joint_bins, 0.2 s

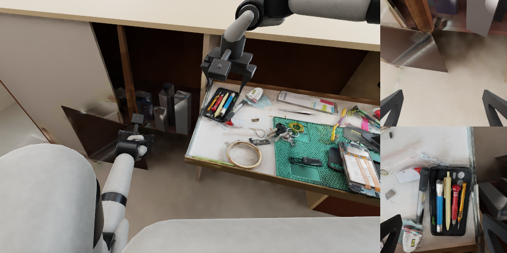R joints -87 30 -73 -76 -1 -27 -81, 528 -52 118, -1 1 -100, 44 90 0, 89. L joints 5 13 0 -97 -1 40 0, 598 273 -195, 75 13 -65, -1 -98 -21, 89. Torso joints 478. Base. Camera 63 60 419, 70 -2 -71, -2 -100 1

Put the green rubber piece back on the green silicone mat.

128 128 128 131 128 128 128 131 128 128 128 128 128 128 128 252 128 128 128 128
